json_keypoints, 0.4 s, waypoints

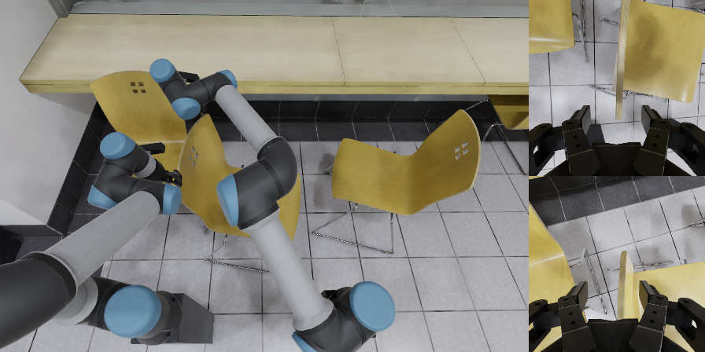R 746 238 135, 31 -15 -94, -29 -96 5, 56. L 407 293 122, 13 -21 -97, 0 -98 21, 56. Camera -81 -11 988, 51 -3 -86, -2 -100 2
{"right": {"points": [708.6, 255.7, 247.4, 757.2, 274.4, 132.8, 735.1, 202.1, 136.6]}, "left": {"points": [390.8, 317.4, 238.5, 406.4, 255.6, 130.0, 406.7, 330.0, 114.3]}}

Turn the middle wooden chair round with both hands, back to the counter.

{"right": {"points": [727.7, 237.1, 194.8, 775.6, 255.0, 79.9, 753.0, 183.0, 84.1]}, "left": {"points": [397.1, 302.3, 184.5, 414.2, 240.5, 76.1, 414.1, 315.4, 60.5]}}
